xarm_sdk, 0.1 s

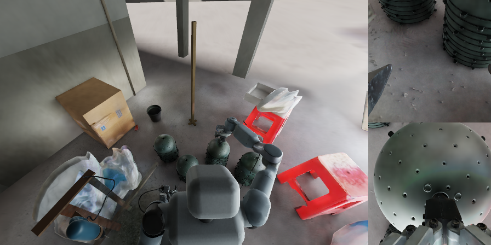R 613 -250 338, 5 10 -99, 98 -22 3, 0. L 296 208 215, 80 -12 -59, -14 -99 2, 101. Camera -110 78 1475, 66 0 -75, -2 -100 -2
right.set_servo_cartesian([613.2, -250.0, 338.1, 178.4, -6.4, 77.7])
right.set_gripper_position(0)
left.set_servo_cartesian([295.9, 208.5, 214.9, 178.0, -53.7, -6.4])
left.set_gripper_position(850)

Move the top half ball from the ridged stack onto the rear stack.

right.set_servo_cartesian([614.3, -252.2, 334.1, 178.1, -5.9, 78.0])
